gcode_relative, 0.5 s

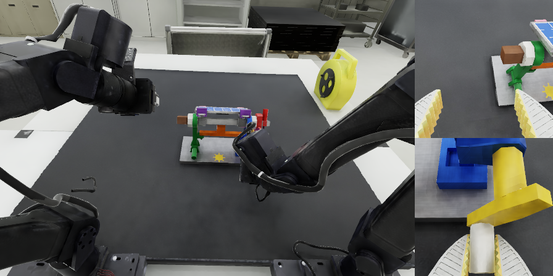R 279 -103 50, 76 1 -65, 1 -100 0, 14. L 274 182 251, 76 -14 -63, -10 -99 10, 49. Camera -155 38 522, 76 -1 -65, 2 -100 4

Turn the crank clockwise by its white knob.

T1 G91 G1 X4.6 Y-4.5 Z4.3 A0.5 B-1.8 C-1.0 S9.6
T2 G91 G1 X0.0 Y0.0 Z0.0 A0.0 B0.0 C0.0 S50.1
